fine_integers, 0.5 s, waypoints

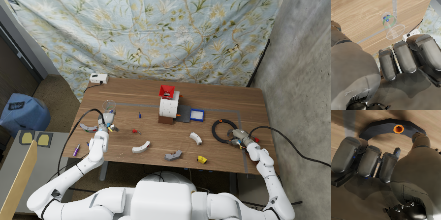R 507 -420 37, 6 26 -96, -99 14 -3, 36, tips -38 -149 235, -35 -196 235, -9 -152 134, 12 -153 130, 32 -157 124. L 497 356 191, 24 10 -97, 90 36 26, 95, tips -66 118 226, -70 232 225, -23 155 128, -2 156 126, 18 164 119. Camera -106 5 1329, 54 2 -84, 6 -100 1
50700,-42022,3721,-19115,21996,2232,3629,-3844,-14924,23460,-3476,-19570,23505,-940,-15168,13392,1195,-15325,12962,3188,-15662,12366,49686,35622,19093,16684,24717,3258,9499,-6596,11756,22616,-6957,23194,22535,-2302,15531,12754,-200,15624,12591,1842,16417,11945

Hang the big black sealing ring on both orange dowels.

49378,-41172,4296,-19108,21996,2242,4371,-3946,-14744,23494,-3560,-19829,23550,-939,-15167,13393,1195,-15325,12962,3188,-15662,12366,49687,35624,19092,16674,24721,3238,9500,-6595,11756,22617,-6958,23194,22535,-2301,15529,12757,-200,15624,12592,1843,16417,11945
